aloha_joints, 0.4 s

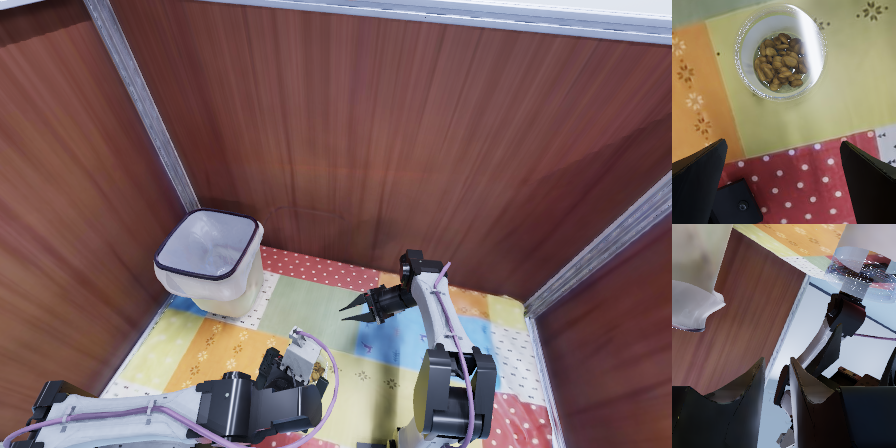R joints 0 97 78 -76 -52 55, 269 -81 205, -5 79 -61, -85 -35 -39, 18. L joints -81 62 57 -60 -32 -49, 104 24 166, 58 -25 -77, -41 -91 -1, 86. Camera -45 -56 871, 67 2 -74, 7 -100 3
[-1.408, 1.081, 0.992, -1.055, -0.563, -0.847, 0.99, -0.006, 1.687, 1.361, -1.332, -0.909, 0.955, 0.21]

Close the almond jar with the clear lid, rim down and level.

[-1.412, 1.059, 1.006, -1.055, -0.642, -0.847, 1.00, -0.006, 1.687, 1.361, -1.332, -0.909, 0.955, 0.21]
